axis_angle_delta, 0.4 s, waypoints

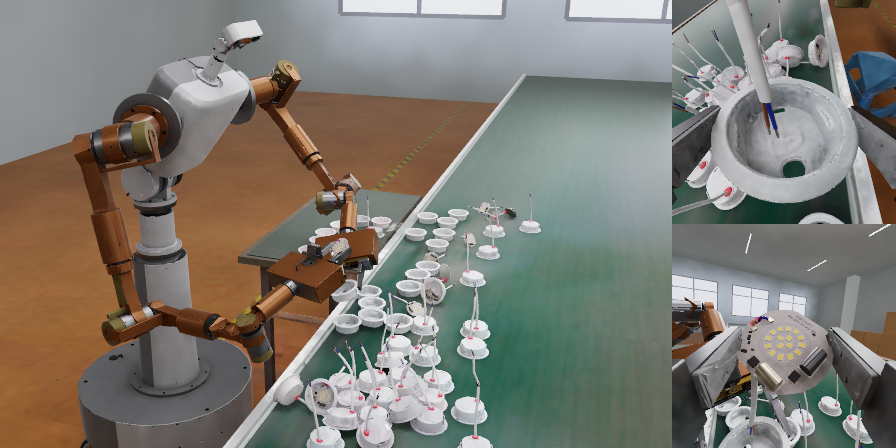R 480 -279 270, 37 89 28, 91 -40 6, 48. L 475 -226 155, 24 -84 -48, -96 -12 -26, 71. Camera 991 -1671 874, -33 88 -34, 94 35 0

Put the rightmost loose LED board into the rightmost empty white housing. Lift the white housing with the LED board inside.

right position: -0.5 0.6 -0.8; gripper: 4.5
left position: 0.4 0.4 -0.2; rotation: -0.65 0.47 0.60 0.2; gripper: 6.9
